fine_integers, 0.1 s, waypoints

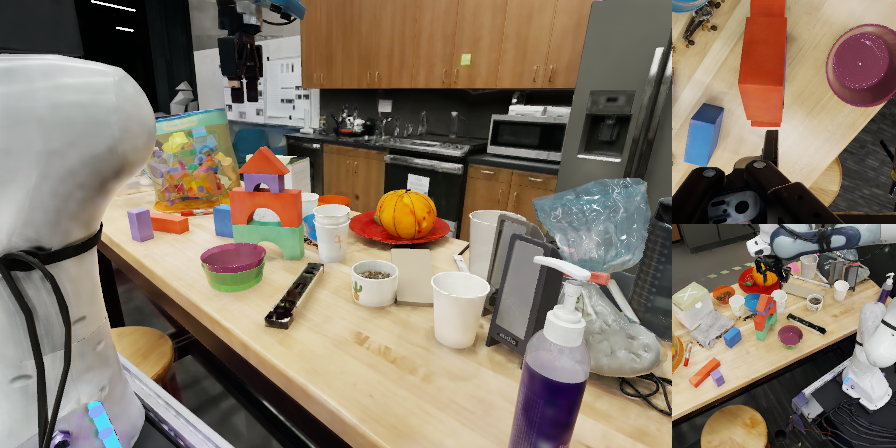R 412 151 334, 0 2 -100, -89 -45 -1, 68. Camera -92 -425 345, 76 56 -32, 59 -81 -1
41178,15075,33395,-26566,16407,120,6764

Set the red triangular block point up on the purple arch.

41054,14791,33244,-26643,16805,-172,6644
